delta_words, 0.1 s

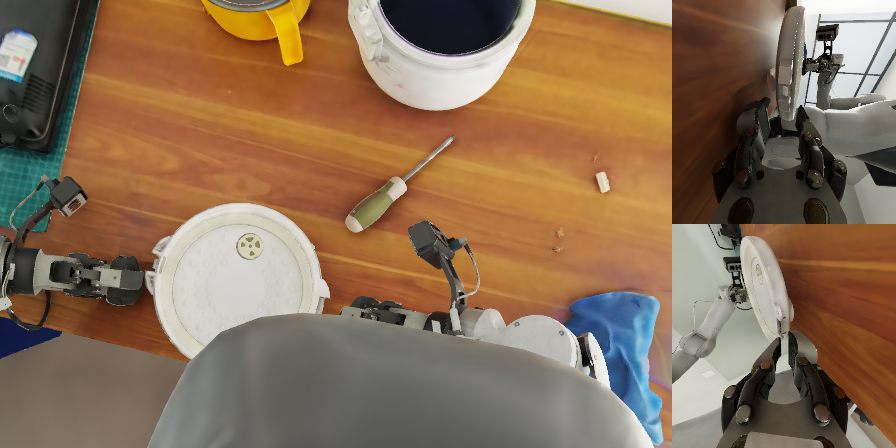R 14 973 63, -84 49 22, 48 87 -13, 9. L -249 991 109, 98 20 -7, 20 -98 -1, 33. Camera 1048, 0 98 18, 100 0 0

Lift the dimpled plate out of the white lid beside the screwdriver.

R left 5 down 7 away 1 tipaway 0 close 1 L right 7 down 2 tipaway 0 close 1
